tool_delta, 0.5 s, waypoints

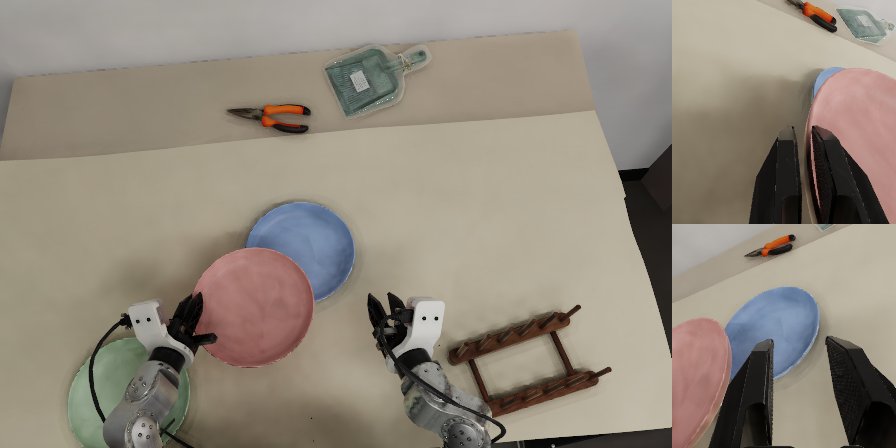R 64 864 264, -32 36 87, 89 44 14, 28. L -221 914 282, 20 39 90, 89 -45 0, 5. Camera 1015, 0 91 41, 100 0 0

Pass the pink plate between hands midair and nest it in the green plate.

R500500500500500500501 L478582525484511509495
